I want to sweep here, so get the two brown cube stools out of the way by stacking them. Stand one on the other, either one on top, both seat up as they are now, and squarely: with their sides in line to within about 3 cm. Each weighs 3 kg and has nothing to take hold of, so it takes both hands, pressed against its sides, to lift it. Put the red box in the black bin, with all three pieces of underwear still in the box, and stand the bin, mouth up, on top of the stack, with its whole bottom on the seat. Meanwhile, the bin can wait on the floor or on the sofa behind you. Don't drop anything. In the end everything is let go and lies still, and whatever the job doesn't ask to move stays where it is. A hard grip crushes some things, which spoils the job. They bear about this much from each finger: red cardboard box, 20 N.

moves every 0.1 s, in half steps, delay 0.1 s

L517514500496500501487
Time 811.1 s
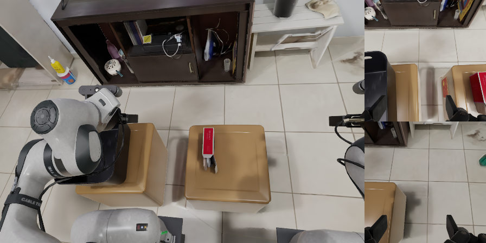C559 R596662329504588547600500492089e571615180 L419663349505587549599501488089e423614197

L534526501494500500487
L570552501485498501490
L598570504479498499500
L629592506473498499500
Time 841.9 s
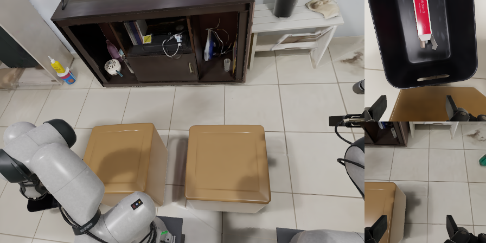C559 R596662329504588547600500492089e571615180 L291774329502600504503496600089e373629311

L579450517492504506500
L566466504494500504500
L559478495496498505500
L558486492498498506500
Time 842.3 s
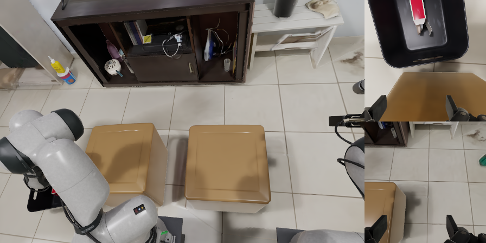C559 R596662329504588547600500492089e571615180 L303769332504600500505500600089e383621313

L553488493499498508500
L550490496499498508500
L534488501501498509500
L515488505502498507500
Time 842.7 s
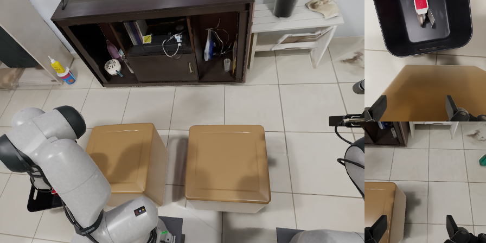C559 R596662329504588547600500492089e571615180 L311769330503600499506501600089e386617312

L502490507502498507500
L493490508502498507500
L491492507502498507500
L491494507502498507500
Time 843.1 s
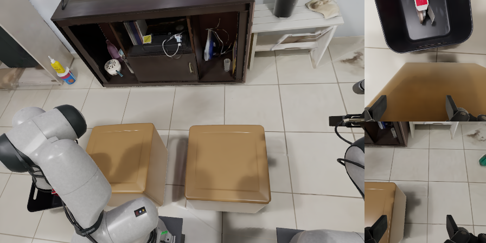C559 R596662329504588547600500492089e571615180 L312768330503600499506501600089e387616312

L494494506502498505500
L498496506
L500498506
L501500504
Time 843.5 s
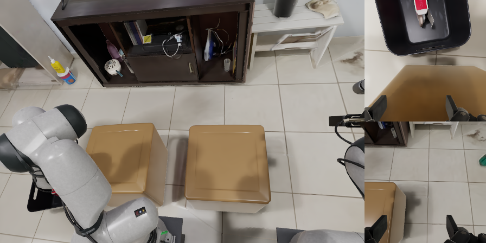C559 R596662329504588547600500492089e571615180 L311767331500600499505501600089e388616312

hold
hold
hold
hold
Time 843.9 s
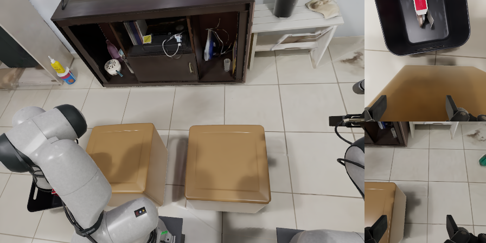C559 R596662329504588547600500492089e571615180 L312767331500600500505500600089e388616312

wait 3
L503502499
L511502498
L521502495
L530500493500498500500
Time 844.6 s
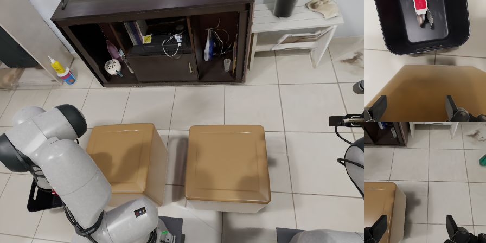C559 R596662329504588547600500492089e571615180 L313768331500600500504500600089e388615312

L543496492500496500500
L556494492500492500500
L567492489500488500500
L580494488501484498500
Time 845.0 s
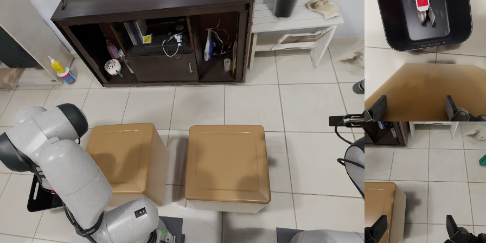C559 R596662329504588547600500492089e571615180 L316768330498600500502500600089e390614311

L598496485500480494500
L609498485501480492500
L615498487501480492500
L614500489501480492500
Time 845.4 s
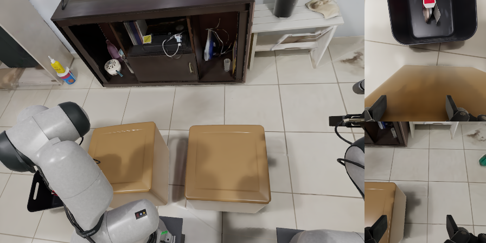C559 R596662329504588547600500492089e571615180 L324767327496600500495500600089e394611310

L613500490501478492500
L608498493501480492500
L587498498501484492500
L580498500501486492500
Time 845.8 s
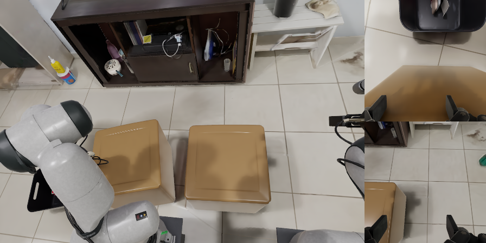C559 R596662329504588547600500492089e571615180 L332767325496600499488500599089e397608309

L574498500501486492500
L571500501503486492500
L571500503503488492500
L564500505501490492500
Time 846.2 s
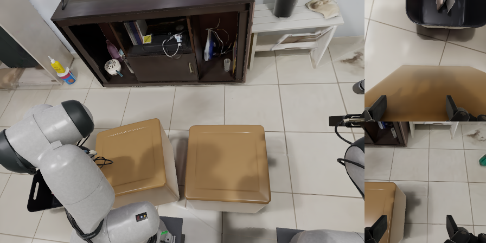C559 R596662329504588547600500492089e571615180 L338767323496600499483500598090e399606307

L559500508501492492500
L558500509501492492500
L559500508501492492500
L561500508503490492500
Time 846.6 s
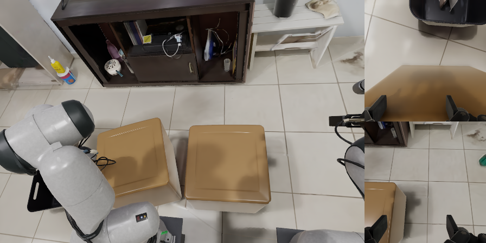C559 R596662329504588547600500492089e571615180 L341767322496600499481500598089e400605307

L558502509503492492500
L553502512503492492500
L549502513501494492500
L544500513501496492500
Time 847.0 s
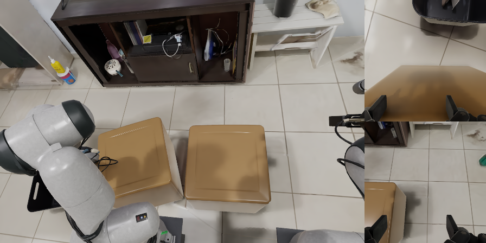C559 R596662329504588547600500492089e571615180 L343767322496600499479500598090e401605306

L542502512501496492500
L500500500500500500500
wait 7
R481514506498496499500 L480500497
R462528512496490499500 L462498493
R424554523492480499500 L448480503
R393576535490472499500 L440462513
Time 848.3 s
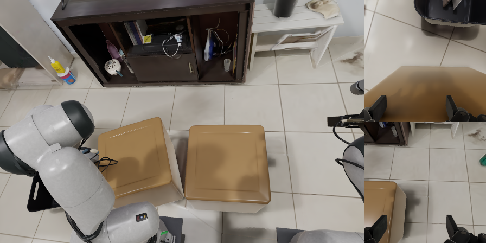C559 R593665330503589546600499495089e573613182 L341766321495600499478500598089e401604305

R364600546487464500500 L447432532
R347614551485460499500 L461410552
R338622552484460499500 L476404574499504496500
R334624553482458498500 L488410591500506494500
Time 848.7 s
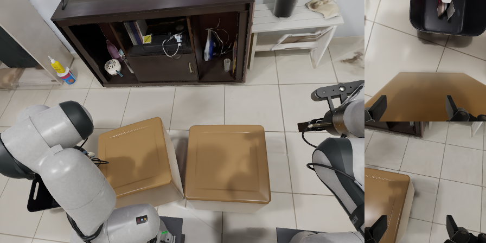C559 R573679336496591541599498514089e579605191 L333756326495600500479499598089e403601303

R331622547480458497500 L492434603498522489500
R331622541480458497500 L489454611494538485500
R328616532480458497500 L484476619491548482500
R324610526480458497500 L480492626489554483500
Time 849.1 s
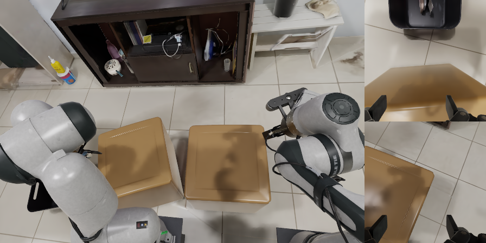C559 R552694340491594532595498532089e583594209 L334747341500600502490498599089e406599301

R319606516484462499500 L475508629489556483500
R316604506488464498500 L470522629486558485500
R316600494490466499500 L466528628486558485500
R316598483492468499500 L466530630486558485500
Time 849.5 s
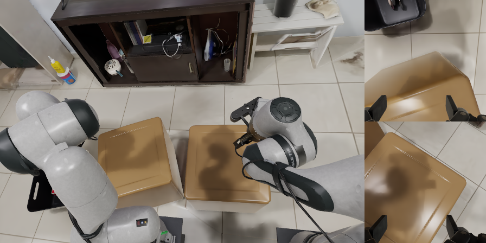C559 R523711340487597523585498553089e576587235 L334745364509600501520498598089e403606308

R312594473494472500500 L465528625486558485500
R313590465496474501500 L466528622486556485500
R312588456496476501500 L467526601487548487500
R314586451496476499500 L468526580489538490500
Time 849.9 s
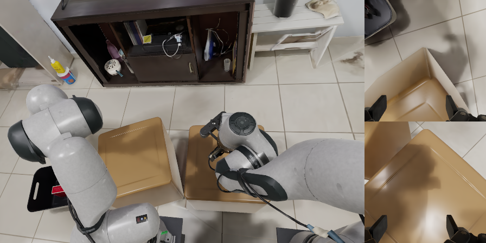C559 R500722335485597519576499564089e566587251 L333745381515599496541497591089e399614316

R315584449496476499500 L472524545489526494500
R315584449496476499500 L476522521489518496500
R315584449496476501500 L480518504490512499500
R313584448496476501500 L484514497490508499500
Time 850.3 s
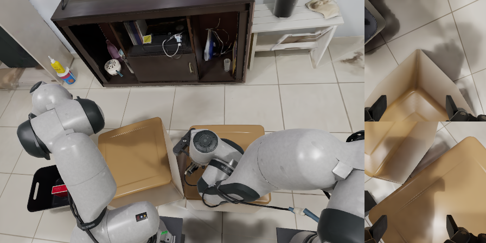C559 R471734325484598515565499576089e551593266 L331747389518598493551497586089e395623321

R328580453496478499500 L487512494492506499500
R341574458498482499500 L490510492492506499500
R376562472499486497500 L491510495494506500500
R406550484501490496500 L494508498496504501500
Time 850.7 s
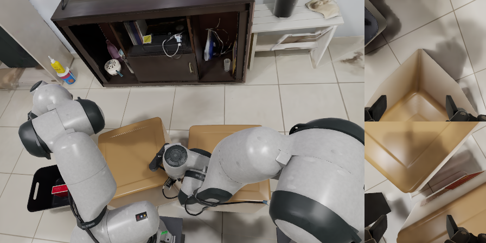C559 R447744315481598511555502583089e538602274 L330748388518598490553499585089e394625322

R446532498501496496500 L496504501
R474518508
R492508510
R501502509 L501496498
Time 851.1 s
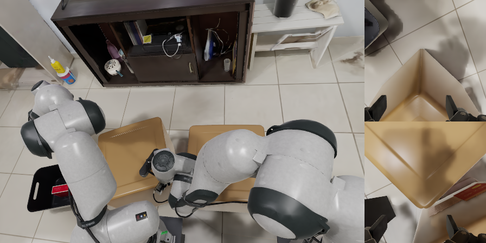C559 R440748314481598510553502585089e532607277 L329749389518598489554500584089e394626323

R502500505 L501496498
R504500501 L503498497
L503498497
L503498497
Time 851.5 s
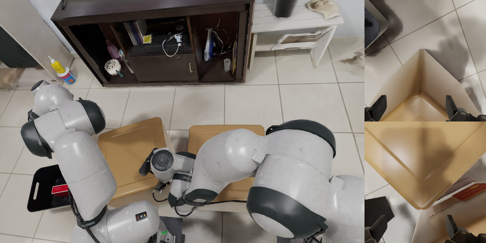C559 R440748315482598510553501585089e532607277 L329749389518598489554500584089e394626323

L503498497
L503498497
L503498497
L503498497
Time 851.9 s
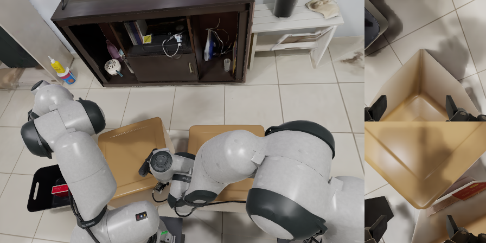C559 R440748315483598511554500584089e531607277 L329749389518598489554500584089e394626323

L503498497
L503498497
L503498497
L503498499
L503496499
L503496499
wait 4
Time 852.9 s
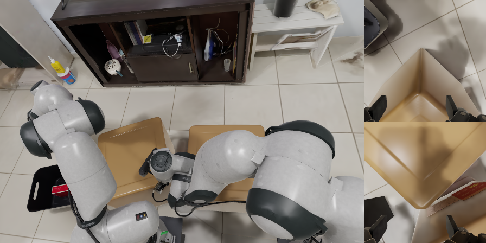C559 R440749315483598511554500584089e531607277 L329748388518598489554500584089e394625323

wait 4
L497502501
L496502501
R497520503 L501522496
R491540507 L508542490
R489566509 L512568489
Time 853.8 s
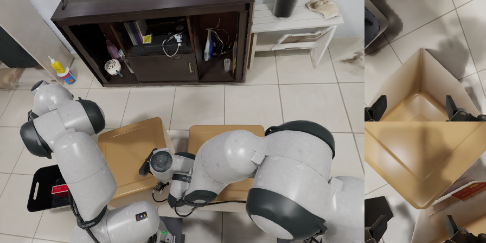C559 R441749315483598511554500584089e531607277 L330749388518598489554500584089e394626323

R484588509 L513586492
R481600506 L509598499
R479606505 L502604505
R477598507 L504596508
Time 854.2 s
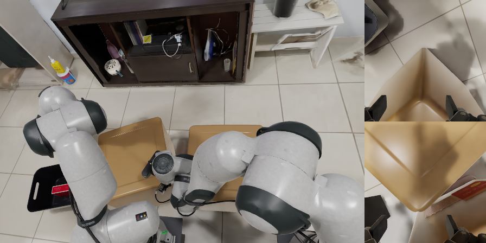C559 R441760316484598511554499584089e526613280 L332760385516598487554502584089e394629325

R476588509 L506584508503498497500
R468562514 L511558506503498497500
R462540519 L516538501506498496500
R464524517 L523520500506498496500
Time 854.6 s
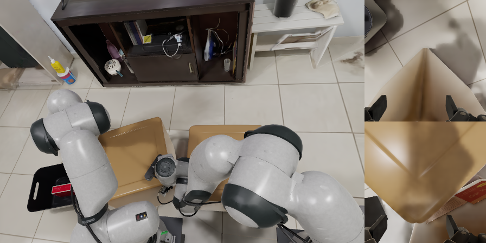C559 R440769316484598510554500584089e521619282 L334770383516598486554504584089e394633327

R474516514 L529512495506498496500
R483514507 L524506498506498496500
R490516503 L520502503506498496500
R491516501 L515498505506500496500
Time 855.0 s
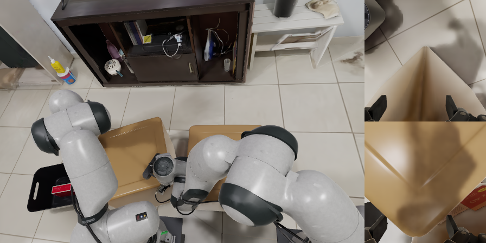C559 R437769318483598511554500584089e520621283 L336772382516598486553504584089e394633327

R493516502 L510498508506500496500
R493514502 L510498508506500496500
R495510502 L510500508506500496500
R495506502 L508500507506500496500
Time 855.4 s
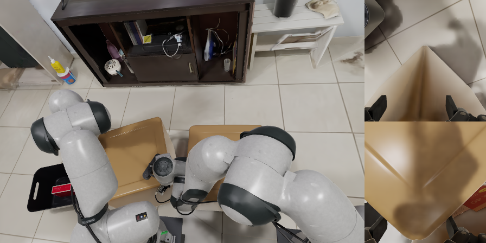C559 R437771318483598511554500584089e519622283 L337771382516598487553502585089e395632327

R495500502 L505500504
R497498501
hold
hold
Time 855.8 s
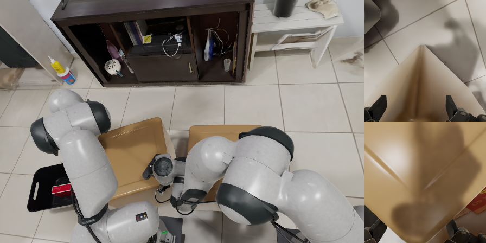C559 R436771318483598511554500584089e519623283 L338771383517598488553500584089e395632327

hold
hold
hold
hold
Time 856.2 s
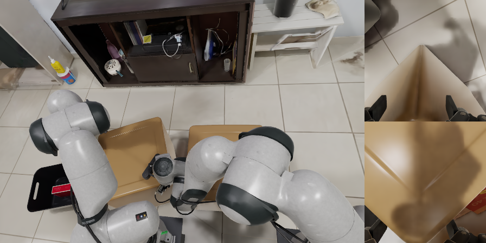C559 R436771318482598511554500584089e519623283 L337771383518598489553500585089e394631326

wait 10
R494496504 L506502496
R487494508501498503500 L513502492496500499500
R478486514 L521500488
R470478519502498505500 L526496486496500494500
R462470523504498508500 L531490483496500494500
R452460528505498510500 L534482482494500492500
